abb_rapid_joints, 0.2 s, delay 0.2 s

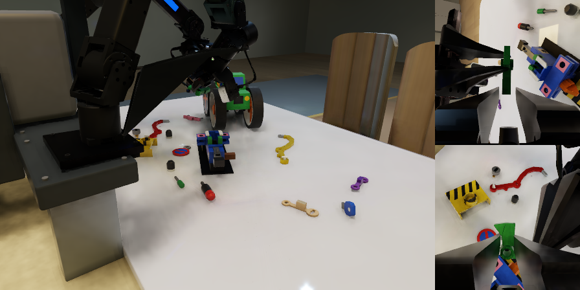R joints 19 116 70 -30 -42 92, 335 -14 205, -7 70 -71, 94 28 18, 14. L joints -13 137 98 -54 62 -3, 373 -1 199, -27 -83 -48, -3 51 -86, 21. Camera -146 -737 383, 56 74 -37, 79 -61 0
T_ROB_R: MoveAbsJ [19.1,116.4,70.1,-30.5,-41.8,91.8], vmax, fine, tool0;
T_ROB_R: g_MoveTo 14.2;
T_ROB_L: MoveAbsJ [-13.3,136.8,97.5,-54.3,61.7,-2.8], vmax, fine, tool0;
T_ROB_L: g_MoveTo 20.8;

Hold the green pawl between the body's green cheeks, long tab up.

T_ROB_R: g_MoveTo 0.0;
T_ROB_L: MoveAbsJ [-14.6,136.4,95.4,-48.8,61.7,-6.5], vmax, fine, tool0;
T_ROB_L: g_MoveTo 19.8;
